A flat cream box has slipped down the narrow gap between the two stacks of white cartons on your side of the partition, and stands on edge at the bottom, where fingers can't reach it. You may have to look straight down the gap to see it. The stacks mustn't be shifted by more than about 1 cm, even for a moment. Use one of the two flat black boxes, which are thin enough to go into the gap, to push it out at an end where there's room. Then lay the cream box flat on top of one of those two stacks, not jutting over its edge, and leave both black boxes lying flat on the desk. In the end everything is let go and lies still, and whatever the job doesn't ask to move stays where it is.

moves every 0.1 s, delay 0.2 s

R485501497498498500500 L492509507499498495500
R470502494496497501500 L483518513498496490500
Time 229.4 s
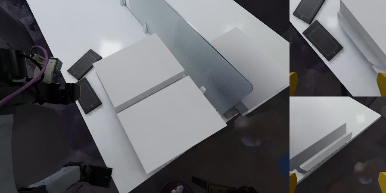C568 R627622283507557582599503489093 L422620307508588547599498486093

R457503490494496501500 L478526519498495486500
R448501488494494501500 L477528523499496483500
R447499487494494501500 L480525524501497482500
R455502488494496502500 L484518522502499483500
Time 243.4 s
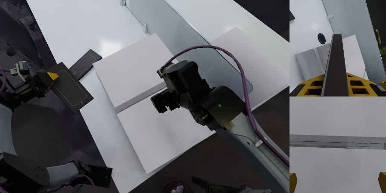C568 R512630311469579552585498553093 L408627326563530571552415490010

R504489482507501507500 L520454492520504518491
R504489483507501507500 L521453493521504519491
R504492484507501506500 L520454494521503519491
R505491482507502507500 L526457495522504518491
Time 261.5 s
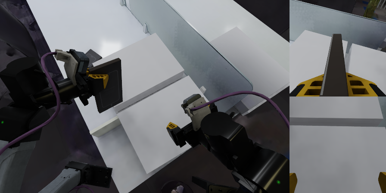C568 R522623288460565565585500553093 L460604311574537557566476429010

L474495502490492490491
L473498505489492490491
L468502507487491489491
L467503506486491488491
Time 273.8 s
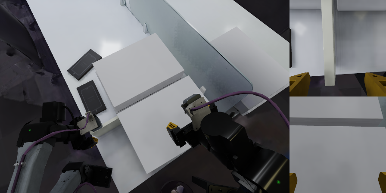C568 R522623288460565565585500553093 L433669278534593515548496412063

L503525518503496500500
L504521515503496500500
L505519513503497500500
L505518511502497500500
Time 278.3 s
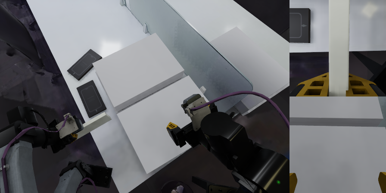C568 R522623288460565565585500553093 L416655277528592526552508415010

L491447535522502506491
L490445544524502506491
L489443547525502507491
L487441549527501508491
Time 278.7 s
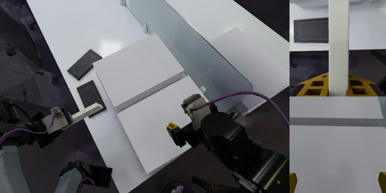C568 R522623288460565565585500553093 L412638284519588543548530418010

L491461536520500505491
L496479523512499501491
L500493512506500498491
L501496508505500498491
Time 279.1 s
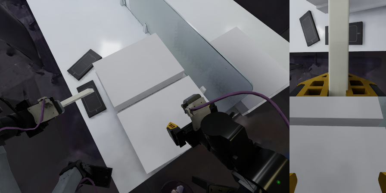C568 R522623288460565565585500553093 L409626292513582556544546423010

L501498506504500498491
L502499504503500498491
L502499505503500498491
L503499505503500498491
L502499505503500498491
L502499505503500498491
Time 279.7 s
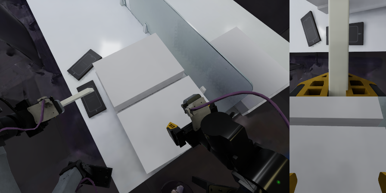C568 R522623288460565565585500553093 L409626292513582556544546423010

L501500505503500497490
L501500505503500497491
L502500505503500497491
L502500506503500497490
L502500506503500497491
L502500506503500497490
L502500506503500497491
L502500505503500497491
L502500505503500498490
L501499505503500498491
L500499506
L500499506
L500499506
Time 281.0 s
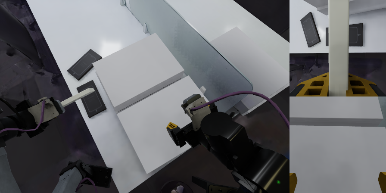C568 R522623288460565565585500553093 L410626292514581557544546423010

L499499506
L509496517506499501490
L519493528509499503491
L519492530510498504491
L514492535510494505491
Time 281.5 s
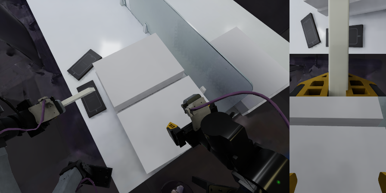C568 R522623288460565565585500553093 L414626294516580557542547422010

L511493540510491506491
L509494538509492505491
L511493541510491505491
L512493544511490505491
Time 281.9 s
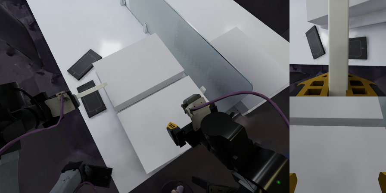C568 R522623288460565565585500553093 L424625300516578561537552423010

L512493541511491505491
L516493541512491505491
L518492542513490505491
L519492541513491505491
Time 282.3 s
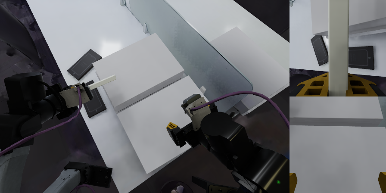C568 R522623288460565565585500553093 L430625308512576564536557426010

L522492542513491504491
L523490542514491504491
L526488542515491503491
L529485543517492502491
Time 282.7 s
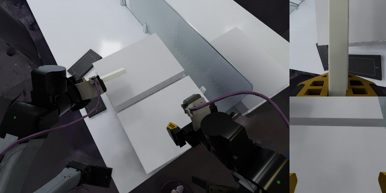C568 R522623288460565565585500553093 L440627315508574567533562429010

L529481545518491502491
L530477544519491501491
L531480544519492500491
L531483543518492499491
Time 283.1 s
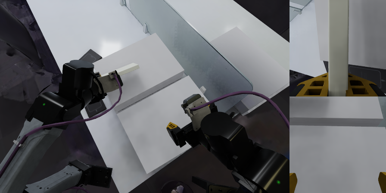C568 R522623288460565565585500553093 L451630323504571571529567432010

L524484538516492498491
L523493536514493498491
L523500533513493497491
L520506530511494497491
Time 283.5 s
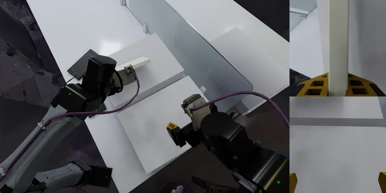C568 R522623288460565565585500553093 L459633330501567574528571435010

L517512525510494498491
L510512520509494498491
L507512517508494498491
L504511514507495499509
